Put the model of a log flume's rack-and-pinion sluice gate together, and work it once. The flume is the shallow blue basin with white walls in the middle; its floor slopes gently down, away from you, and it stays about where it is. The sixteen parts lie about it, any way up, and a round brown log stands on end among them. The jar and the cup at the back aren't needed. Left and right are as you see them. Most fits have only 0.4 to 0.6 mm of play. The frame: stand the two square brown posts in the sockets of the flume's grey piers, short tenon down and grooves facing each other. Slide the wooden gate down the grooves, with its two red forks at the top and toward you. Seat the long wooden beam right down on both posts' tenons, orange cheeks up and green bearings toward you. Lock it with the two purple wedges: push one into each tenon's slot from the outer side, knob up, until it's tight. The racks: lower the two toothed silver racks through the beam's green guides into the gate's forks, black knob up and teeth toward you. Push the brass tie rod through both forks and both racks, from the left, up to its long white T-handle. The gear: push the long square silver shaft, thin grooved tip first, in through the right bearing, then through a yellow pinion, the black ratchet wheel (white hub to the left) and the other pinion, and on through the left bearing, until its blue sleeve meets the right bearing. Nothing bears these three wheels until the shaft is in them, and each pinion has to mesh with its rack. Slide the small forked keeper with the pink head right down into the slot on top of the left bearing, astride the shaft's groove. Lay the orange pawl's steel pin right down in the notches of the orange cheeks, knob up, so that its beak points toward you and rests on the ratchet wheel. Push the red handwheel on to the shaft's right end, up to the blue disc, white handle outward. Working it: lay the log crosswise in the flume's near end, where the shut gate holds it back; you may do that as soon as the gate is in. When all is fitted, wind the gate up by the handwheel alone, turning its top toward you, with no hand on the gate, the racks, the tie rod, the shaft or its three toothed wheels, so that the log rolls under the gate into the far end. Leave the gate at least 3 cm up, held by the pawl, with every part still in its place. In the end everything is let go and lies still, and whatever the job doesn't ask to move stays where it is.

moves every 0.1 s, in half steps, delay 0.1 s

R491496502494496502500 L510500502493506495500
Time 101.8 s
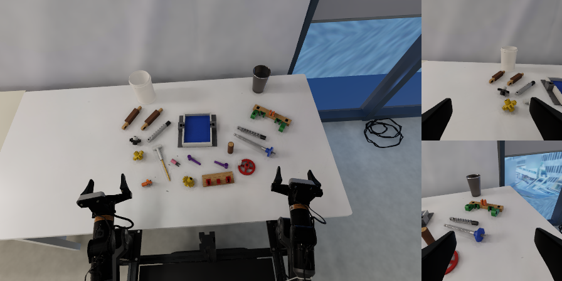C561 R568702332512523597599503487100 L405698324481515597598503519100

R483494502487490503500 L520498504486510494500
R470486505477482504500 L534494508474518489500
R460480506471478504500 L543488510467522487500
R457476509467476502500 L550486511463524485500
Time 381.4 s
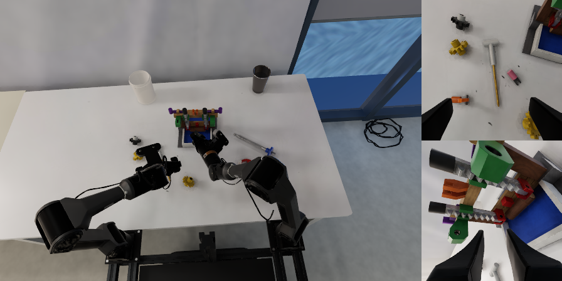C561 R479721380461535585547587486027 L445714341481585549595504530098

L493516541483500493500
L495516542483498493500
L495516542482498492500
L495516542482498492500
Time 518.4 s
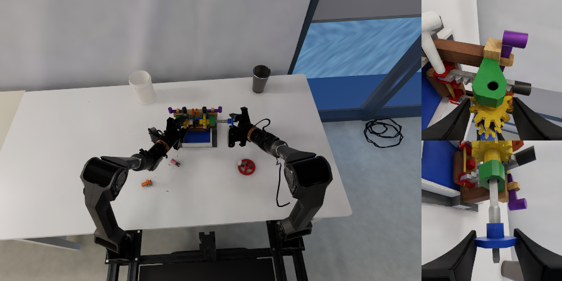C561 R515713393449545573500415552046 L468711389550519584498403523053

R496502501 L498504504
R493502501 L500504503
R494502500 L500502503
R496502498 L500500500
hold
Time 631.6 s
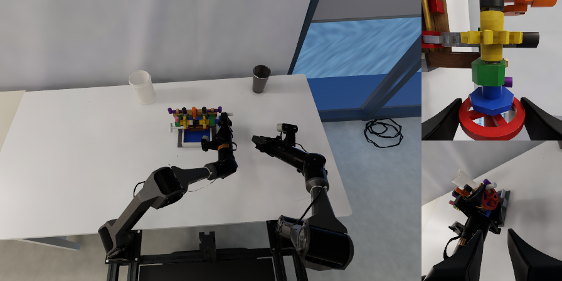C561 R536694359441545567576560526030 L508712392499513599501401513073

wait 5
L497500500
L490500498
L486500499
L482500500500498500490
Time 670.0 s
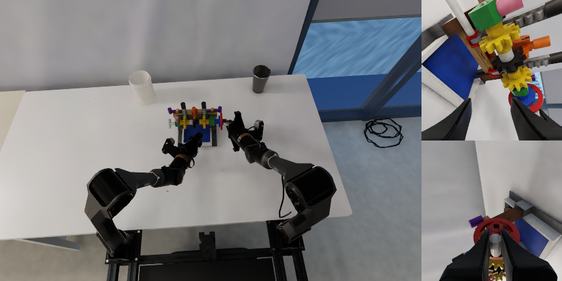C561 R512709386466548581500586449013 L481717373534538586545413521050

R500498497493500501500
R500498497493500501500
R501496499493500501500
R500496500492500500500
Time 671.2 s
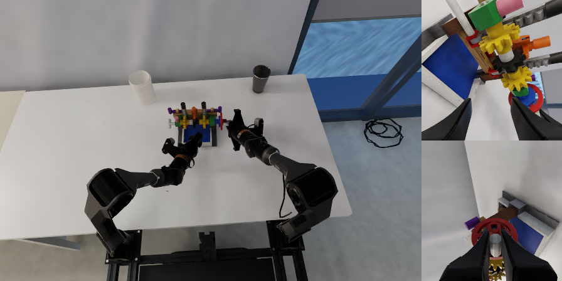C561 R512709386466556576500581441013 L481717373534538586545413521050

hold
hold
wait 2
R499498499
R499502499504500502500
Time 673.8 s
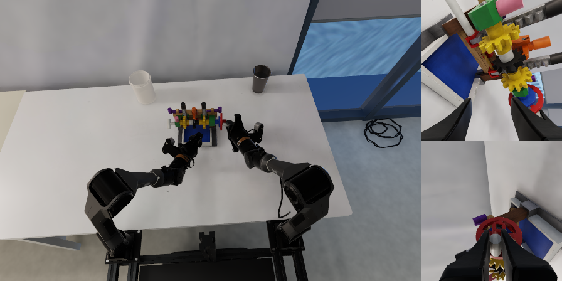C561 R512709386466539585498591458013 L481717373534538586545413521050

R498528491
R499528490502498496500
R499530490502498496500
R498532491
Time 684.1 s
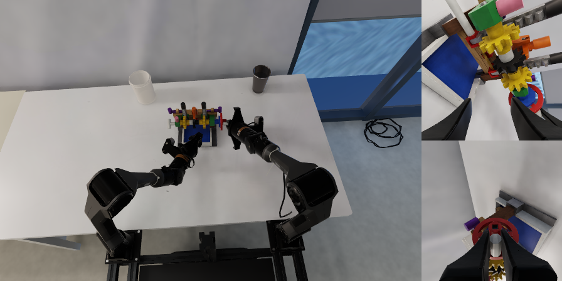C561 R512709386466560572501577436013 L481717373534538586545413521050

hold
hold
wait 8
R500500500499500499500
hold
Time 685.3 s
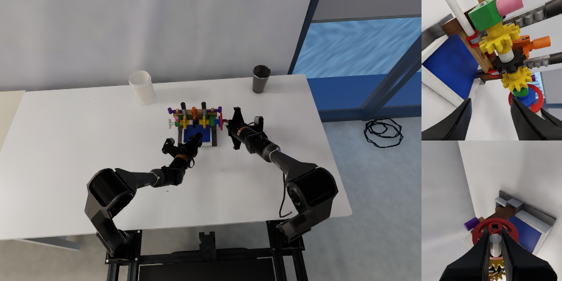C561 R512709386466560572500577436013 L481717373534538586545413521050

hold
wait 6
R499500499499500501500
hold
R500502500
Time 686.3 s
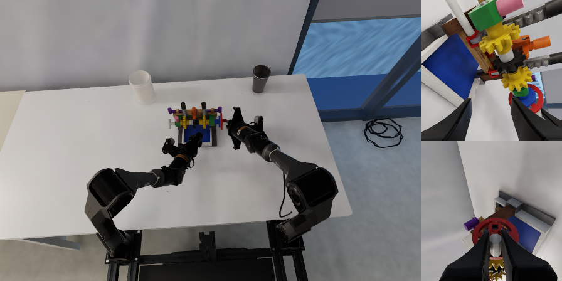C561 R512709386466561571501576435013 L481717373534538586545413521050

hold
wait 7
R501500501
hold
hold
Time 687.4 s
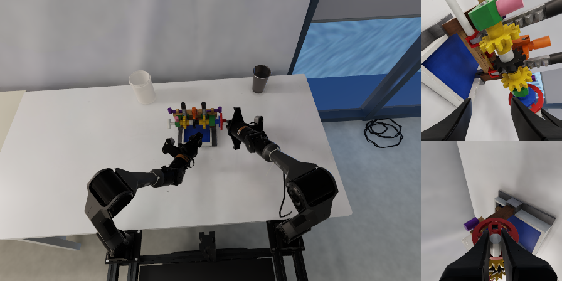C561 R512709386466561571500576435013 L481717373534538586545413521050

hold
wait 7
R501500501499500499500
hold
hold
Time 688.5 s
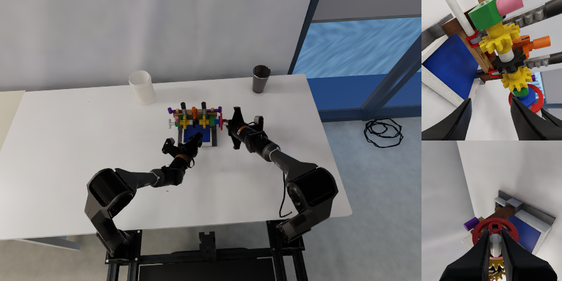C561 R512709386466561571500576435013 L481717373534538586545413521050

hold
hold
R501500501
hold
hold
R501500501
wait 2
R500500500
hold
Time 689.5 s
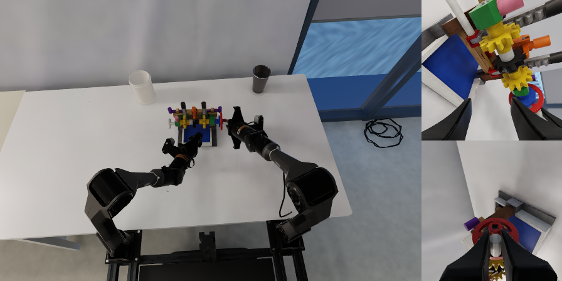C561 R512709386466562571500576435013 L481717373534538586545413521050

hold
R500498500
hold
hold
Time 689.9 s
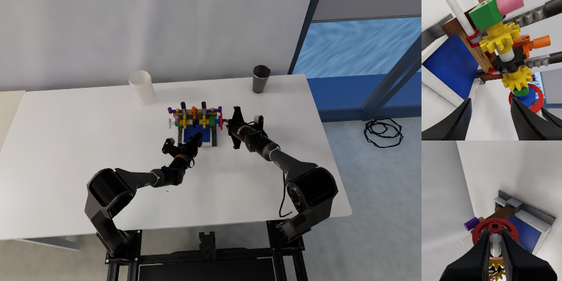C561 R512709386466562571500575434013 L481717373534538586545413521050

hold
R500498503
hold
hold
hold
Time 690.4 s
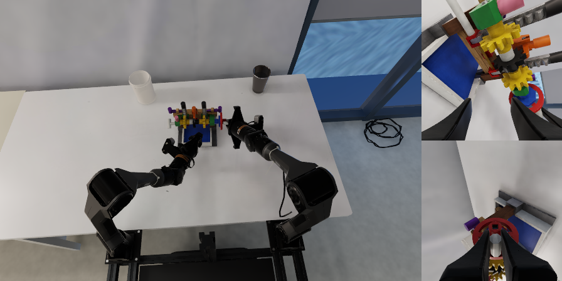C561 R512708386466562571500575434013 L481717373534538586545413521050

hold
hold
R500498500499500501500
hold
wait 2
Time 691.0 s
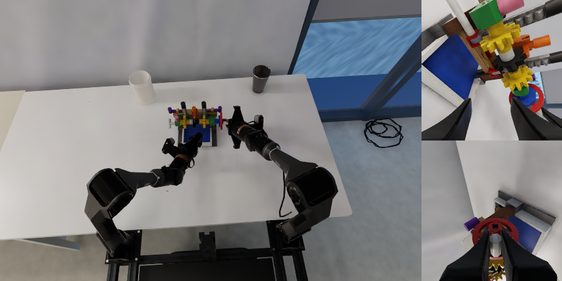C561 R512708386466562571501575434013 L481717373534538586545413521050

R499498501
R499496501497500500500
R499496501496500501500
R499498501496500501515
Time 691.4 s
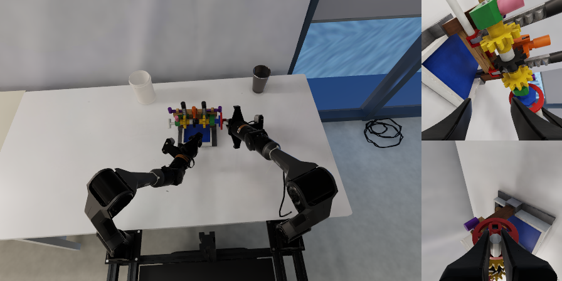C561 R512708386466563570501574433013 L481717373534538586545413521050

R499498501499500501515
R500500500500498500509
R499504496
R499506496
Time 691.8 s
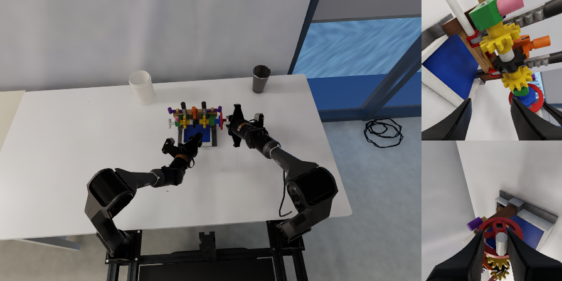C561 R512707387466563570500574433028 L481717373534538586545413521050

R499506496
R505494482
R513482470
R518472460
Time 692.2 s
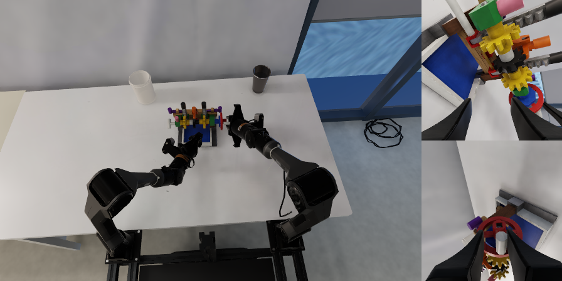C561 R512707386465563570500574433028 L481717373534538586545413521050

R521466457
R523454453
R526448451
R524454455495500497500
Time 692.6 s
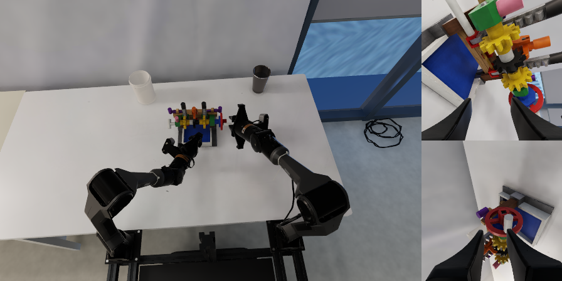C561 R515696379464561571499576434028 L481717373534538586545413521050

R522462462495500497500
R514478477
R509494486
R505504493
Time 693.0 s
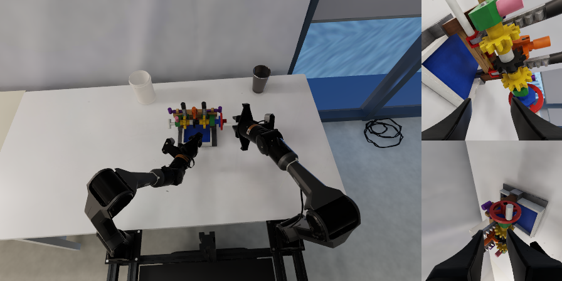C561 R517691375465562570499575434028 L481717373534538586545413521050

R504506496
R504506496
R503506495
R504504496
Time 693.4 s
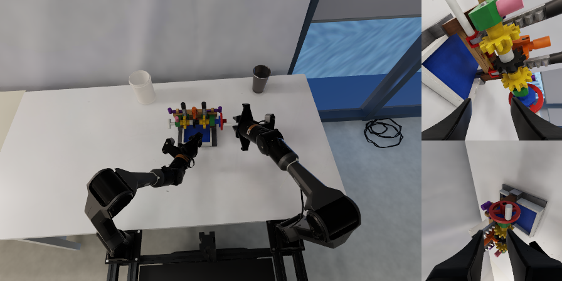C561 R517691375465562570499574433028 L481717373534538586545413521050

R503504497
hold
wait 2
R505518514487504501495
R508534530474508504495
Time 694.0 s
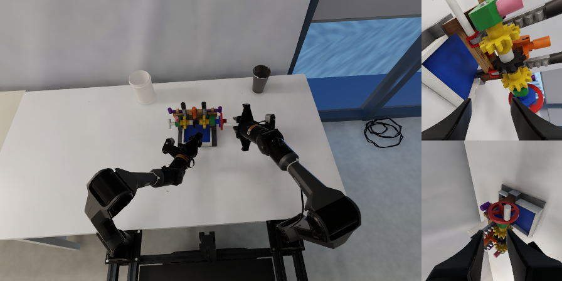C561 R518691375466563569500574432026 L481717373534538586545413521050

R508558554457508512483
R504578568442508519486
R497580575439502530484
R491576575440498540491
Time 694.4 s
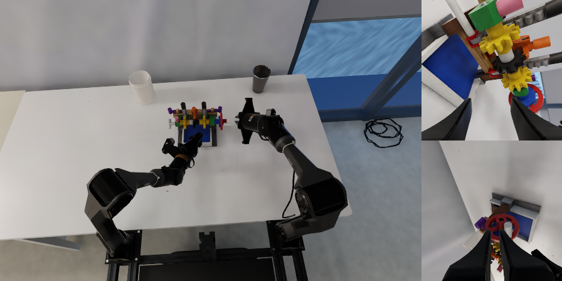C561 R521699384465575555492556418005 L481717373534538586545413521050

R486560574450490552500
R481546578458486561500
R465526572471486561500
R448512565481486557500
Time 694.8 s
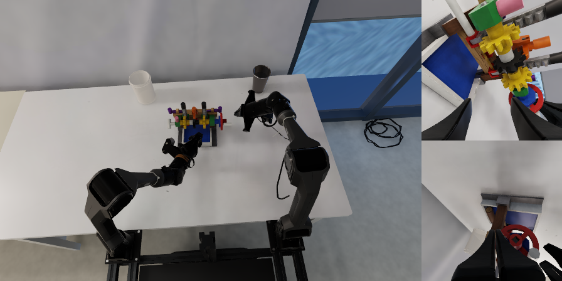C561 R520710399440574531482526405000 L481717373534538586545413521050

R440502538489490539500
R440498513494494524500
R459498502497498511500
R472500498498498507500
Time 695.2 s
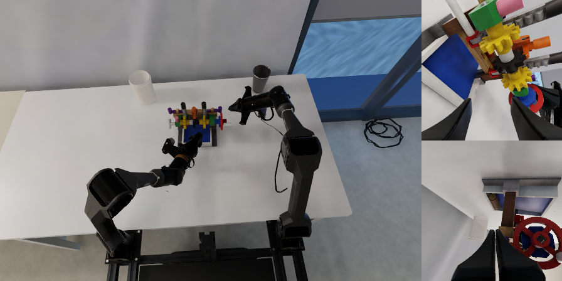C561 R513710404429565526482520404000 L481717373534538586545413521050

R483502502
R487502503
R490502504
R490502504
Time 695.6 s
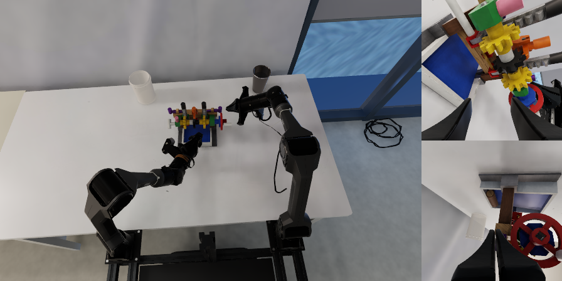C561 R512710404428565526483520403000 L481717373534538586545413521050

R493502504
R494502502
hold
hold
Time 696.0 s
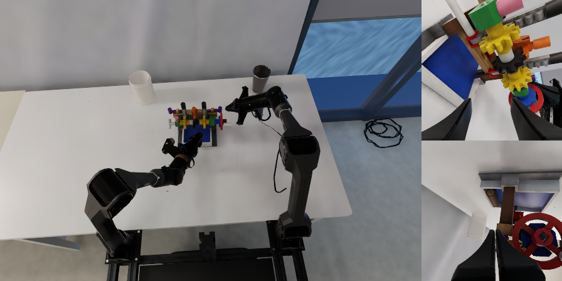C561 R511710404428564526482519403000 L481717373534538586545413521050

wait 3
R494500500
R489500499
R485502498
R483502499
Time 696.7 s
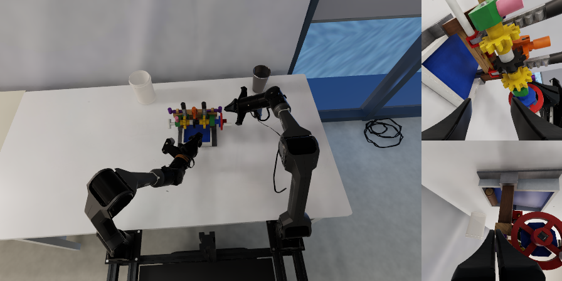C561 R510710404427564525483519403000 L481717373534538586545413521050

R487502501
R490500501
R493500501
R494500500
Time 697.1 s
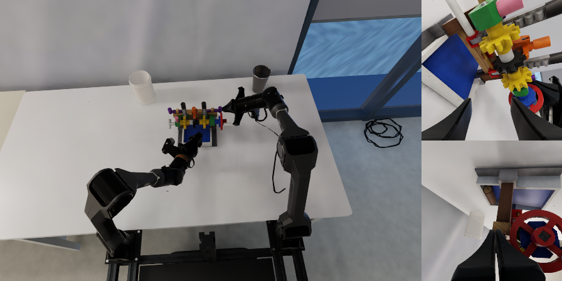C561 R507711403427564525483519403000 L481717373534538586545413521050

R496500501
R496500501
R496500501
hold
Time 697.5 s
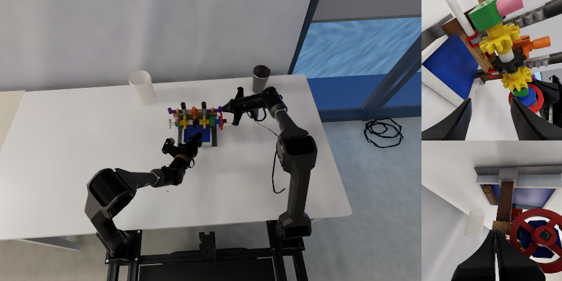C561 R507711404427564525483519403000 L481717373534538586545413521050

hold
hold
hold
hold
hold
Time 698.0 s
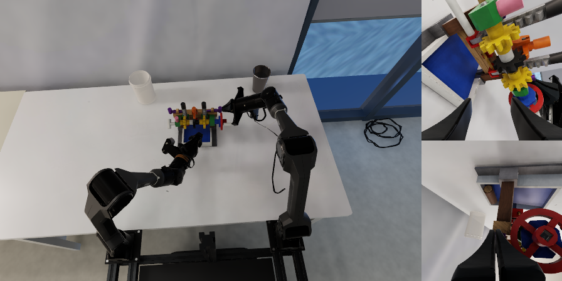C561 R507711404427564526482519403000 L481717373534538586545413521050

R499500499
R496500498
R496500498
R493500498
R492500500
R493500498
R493500498
R492500497
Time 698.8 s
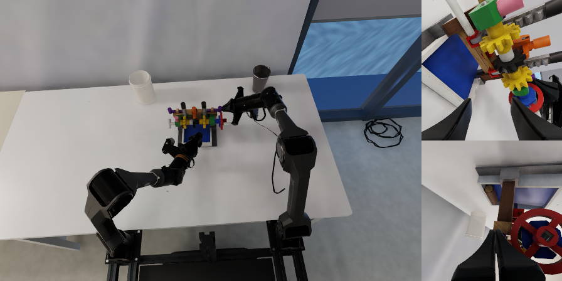C561 R506711404428564527481519404000 L481717373534538586545413521050

R493500495
R493500495
R493500495
R493500495
R495500497
R496500498
R496500498
R496500498
R497500497
R497500497
R497500497
R497500497
R497500497
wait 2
R511500501
R527500503501500499500
R535496503
R544492504
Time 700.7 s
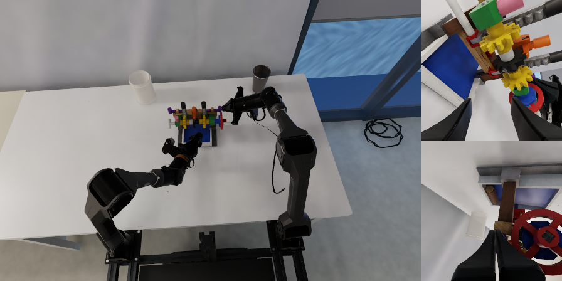C561 R506711404428564526482519404000 L481717373534538586545413521050

R561470502500502500532
R576446502501504501532
R575416497503506500540
R570396494504508496522
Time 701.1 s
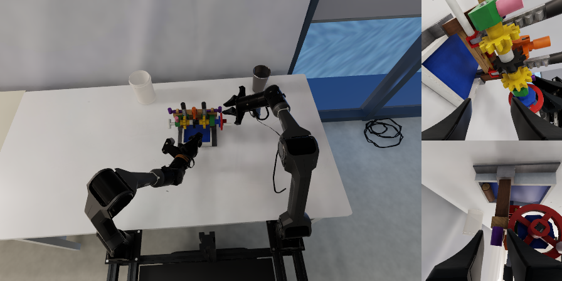C561 R509707402426563523484517403034 L481717373534538586545413521050

R556412493503506495509
R548434494503506495500
R545466500502508496500
R544486507502508496500
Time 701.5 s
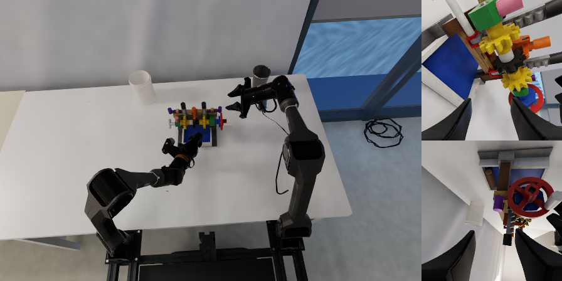C561 R512693400426562524484518403049 L481717373534538586545413521050

R543492510502508496500
R542494511502508496500
R542494511502508496500
R543494512503508495500
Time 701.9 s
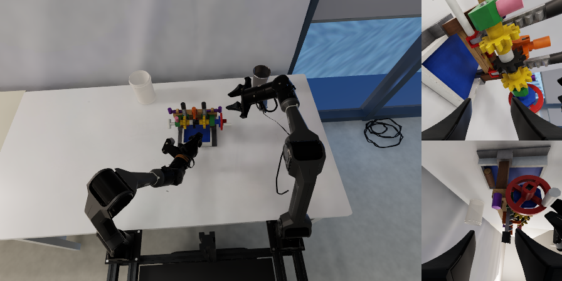C561 R512693400426563524484518403049 L481717373534538586545413521050

R536494511502508496500
R521494505
R507496502
hold
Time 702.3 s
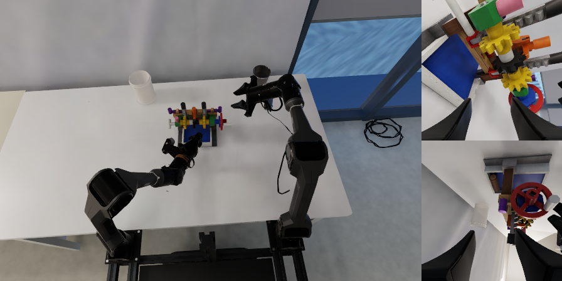C561 R517692401428564527481519404049 L481717373534538586545413521050

hold
hold
hold
hold
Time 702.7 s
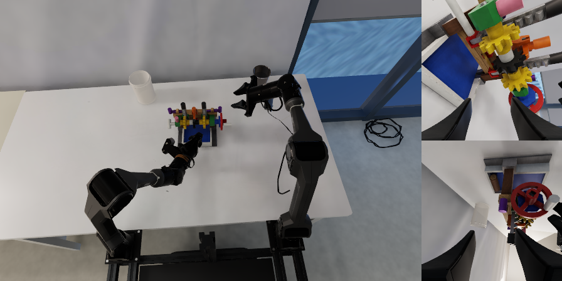C561 R517692401428564527481519404049 L481717373534538586545413521050

hold
hold
hold
hold
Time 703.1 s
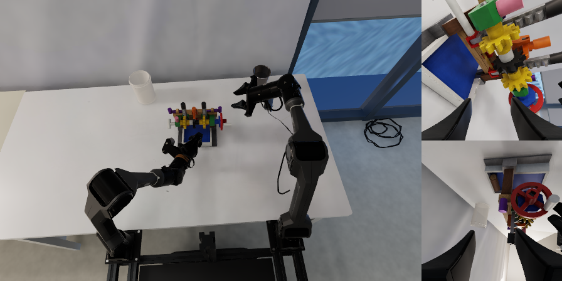C561 R517692401428564527481519404049 L481717373534538586545413521050

hold
hold
hold
hold
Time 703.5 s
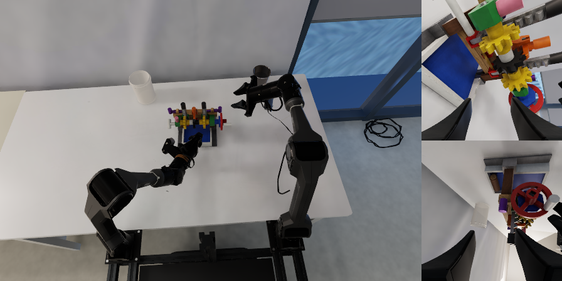C561 R517692401428564527481519404049 L481717373534538586545413521050

done
